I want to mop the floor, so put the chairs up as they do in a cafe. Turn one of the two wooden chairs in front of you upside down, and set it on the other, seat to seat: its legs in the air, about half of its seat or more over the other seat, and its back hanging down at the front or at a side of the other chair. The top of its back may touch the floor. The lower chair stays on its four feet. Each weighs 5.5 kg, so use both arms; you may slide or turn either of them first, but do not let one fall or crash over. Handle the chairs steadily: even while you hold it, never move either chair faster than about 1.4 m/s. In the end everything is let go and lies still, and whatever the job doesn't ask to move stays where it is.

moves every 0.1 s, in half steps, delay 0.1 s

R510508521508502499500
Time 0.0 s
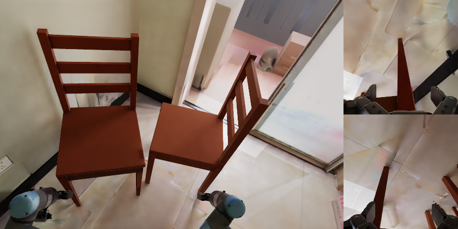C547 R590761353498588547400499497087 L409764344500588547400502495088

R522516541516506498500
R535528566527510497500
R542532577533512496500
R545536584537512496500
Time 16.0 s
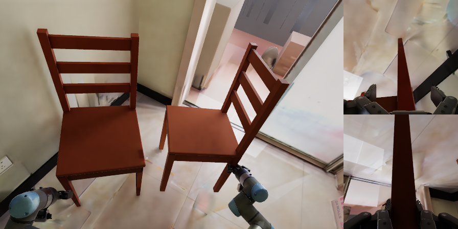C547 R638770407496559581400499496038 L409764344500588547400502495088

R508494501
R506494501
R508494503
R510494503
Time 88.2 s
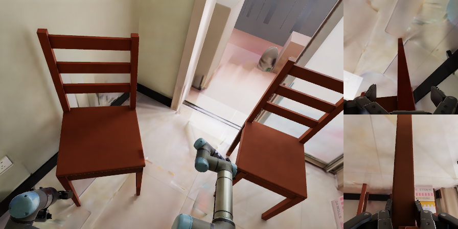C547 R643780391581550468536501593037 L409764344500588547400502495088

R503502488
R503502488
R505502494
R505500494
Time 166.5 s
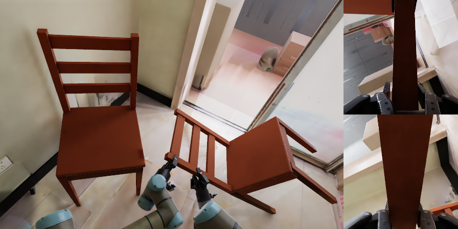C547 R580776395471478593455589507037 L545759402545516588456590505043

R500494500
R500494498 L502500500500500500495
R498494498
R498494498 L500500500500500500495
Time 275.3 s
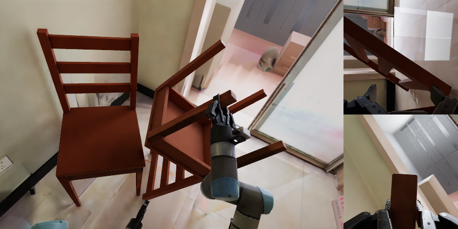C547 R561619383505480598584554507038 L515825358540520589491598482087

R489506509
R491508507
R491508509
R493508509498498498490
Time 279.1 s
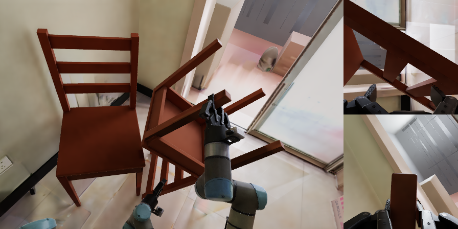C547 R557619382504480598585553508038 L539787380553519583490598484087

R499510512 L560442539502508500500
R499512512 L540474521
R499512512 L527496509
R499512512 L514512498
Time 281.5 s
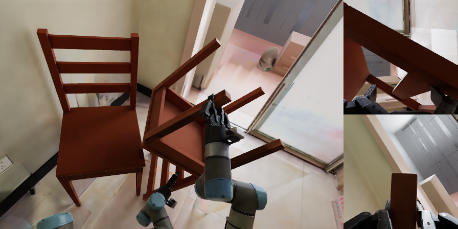C547 R556619382504480598585553507037 L554781386555519581489598485087

R499510512 L508502501
R499510512 L508502499
R499512512 L508500499
R497512512 L506500499
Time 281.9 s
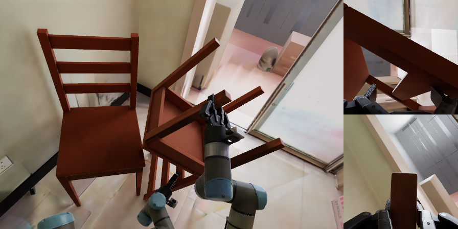C547 R556619382504480598585553507037 L555781386555519581489598485087

R497512512 L504500498
R497510512
R499510512
R499510512
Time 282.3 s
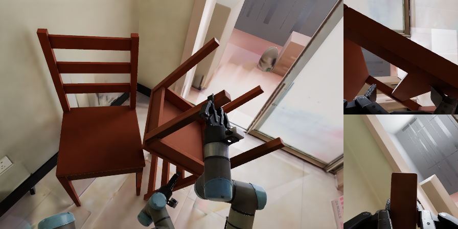C547 R556619382504480598585553507037 L555781386555519581489598485087

R499512512
R499512512
R499512512
R499512512
R499510512
R496510514498500498490
R496510516
R492508517498498498490
R492506519
R485504523496494498490
R485504523496494498490
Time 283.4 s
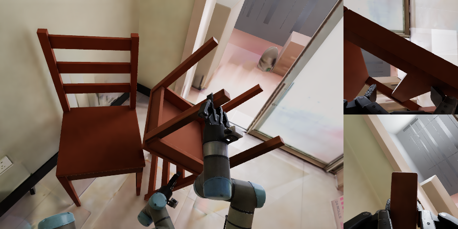C547 R555619384503480598585552508037 L555781386556519581489598485087

R483504522496494496490
R486506519
R482506516
R482506514496496498490
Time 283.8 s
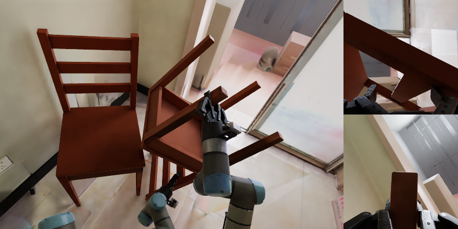C547 R553618385501480598586550510037 L555781386556519581489598485087

R482506514496496496490
R482506514496496496490
R483506512
R481506512498496498490
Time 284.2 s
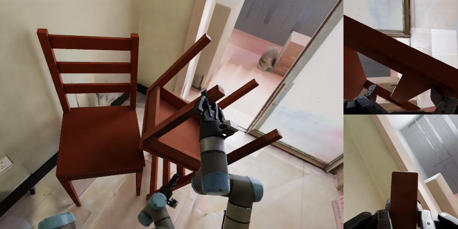C547 R550618386499481598587548511037 L555781386556519581489598485087

R481506512
R481506512498496496490
R481506512
R481506512498496496490
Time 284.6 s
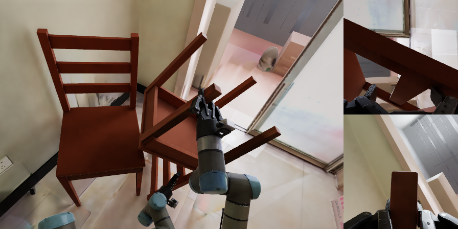C547 R547617386497480598588547512037 L555781386556519581489598485087

R481506512
R481506512498494496490
R481508510
R481508510498496496490
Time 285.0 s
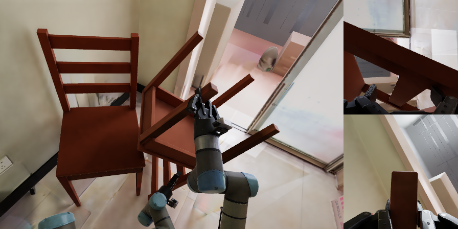C547 R543617386494480598588545515037 L555781386556519581489598485087

R481508510
R479506512498496496490
R479506512
R479508512498496496490
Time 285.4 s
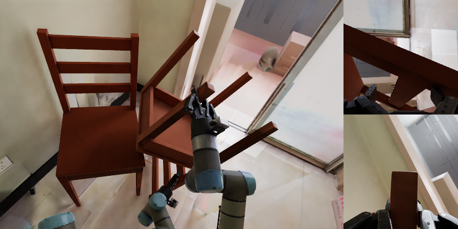C547 R540617386492480598589543516037 L555781386556519581489598485087

R479508510
R481508510496496496490
R479508510
R479508510498496496490
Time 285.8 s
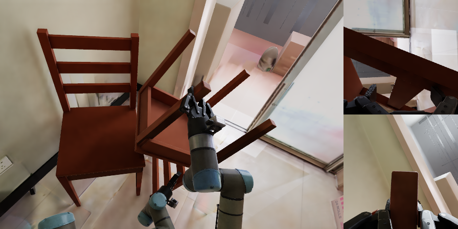C547 R537616386490481598589542517037 L555781386556519581489598485087

R477508507
R479508510498496496490
R477510507
R479508510498496496490
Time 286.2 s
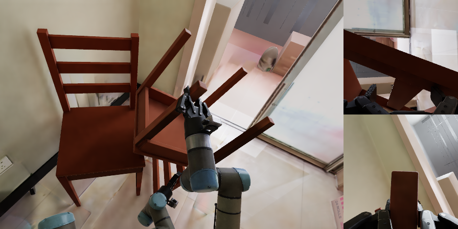C547 R534616386488481597590540519037 L555781386556519581489598485087

R477510507
R479508510498496496490
R477510507498496496490
R479510510498496496490
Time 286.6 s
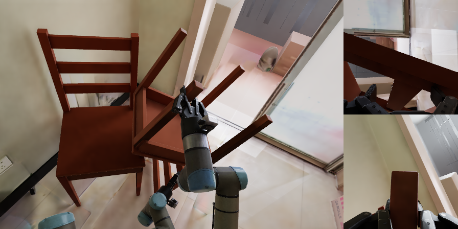C547 R530616386486480597590538520037 L555781386556519581489598485087

R483510508
R485510508
R485510508496498498490
R483510506
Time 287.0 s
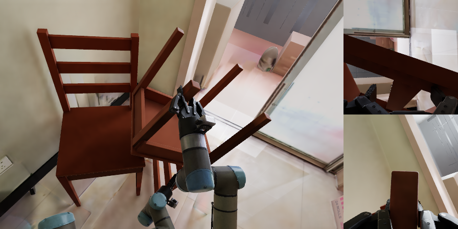C547 R528617385485480597590537521037 L555781386556519581489598485087

R485510506
R485512506498498498490
R485512506
R487510507500498496490
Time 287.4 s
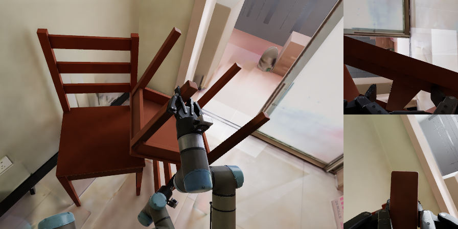C547 R526617385485480597591536522037 L555781386555519581489598485087

R485510506
R487510507
R487510507498496498490
R487510505 L504502500
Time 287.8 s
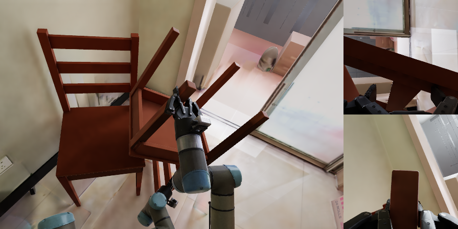C547 R525617384484480597591535522037 L555781386555519581489598485088

R487508505 L504502500
R491508505 L506502501
R489508505 L504502500
R489506505 L506500501
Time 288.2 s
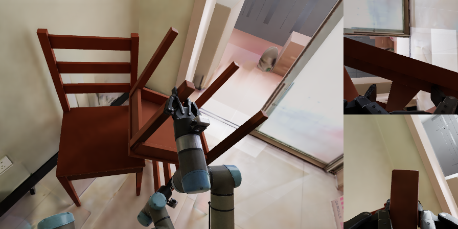C547 R524617384483480596591535523037 L554782386555519581489598485087

R491506505 L508498501
R489506505 L506498501
R491508505 L510494503
R491508505498498498490 L504496500
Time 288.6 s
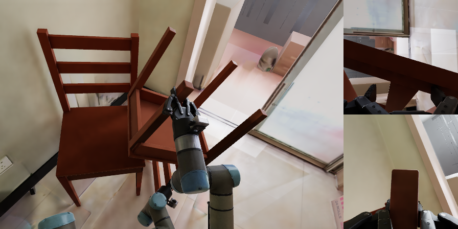C547 R523617384483480597591535523036 L555782386555519581489598485087

R491508505
R489510505
R490508503
R489508505
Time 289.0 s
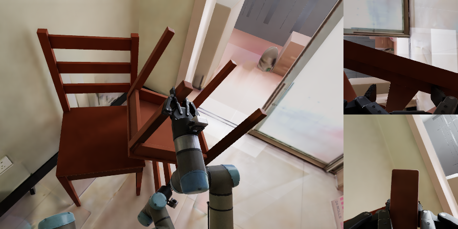C547 R522617384482480596591534524036 L555782386555519581489598485088

R493508505 L504498498
R490510503
R497510508
R497508508
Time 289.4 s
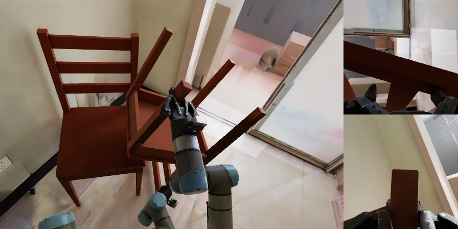C547 R521617384482480596591534524036 L555782386555519581489598485087

R497508508
R497508508
R497508506
R497508508
R497508508
R497508506
R497508506
R497506506
R497506508 L488492479
R497506506 L473486457
R497506506 L444476427498496498500
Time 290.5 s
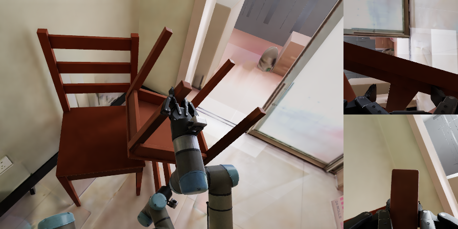C547 R521617383482481596591534524036 L554781383556519581489598485087

R497506506 L429472418496494496500
R497506508 L402458419489484489500
R497508508 L387450431486476482500
R497508508 L372440441483466476500
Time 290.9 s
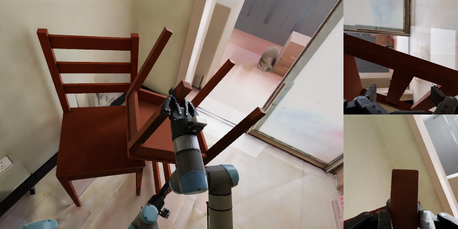C547 R521617383482481596591534524036 L538775369550520584496598479087

R497508508 L371440445483466474500
R497508508 L375438450485466472500
R497508508 L379440452489466473500
R497508508 L390444457495468473500
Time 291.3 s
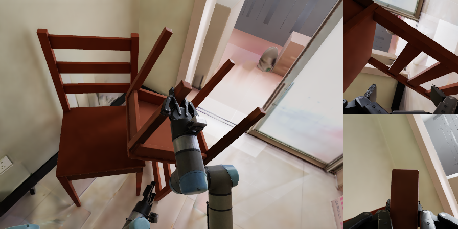C547 R521617383482481596591534524036 L516764359535522591517594471087

R497508508 L400446461497470475500
R497508508 L415448468500474478500
R497508508 L423448471502474480500
R497508508 L434448478508478481500
